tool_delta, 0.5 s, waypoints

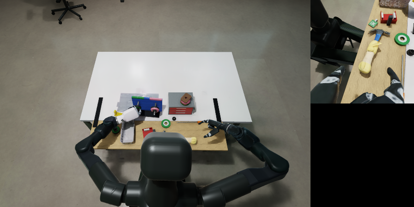R 285 1073 470, -65 73 -21, -26 5 97, 80, tips 8 75 177, 7 171 186, -5 90 119, -23 94 124, -42 95 121. L -147 1132 663, 19 43 88, 96 -25 -9, 29, tips -14 109 165, -14 164 173, 1 110 113, 22 112 112, 38 116 113. Camera 1257, -1 85 53, 100 1 0

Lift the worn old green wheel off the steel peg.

R579549569507549503498t500500500i500499500l500500500 L475505439495491489471t500500500i500501500l500500500
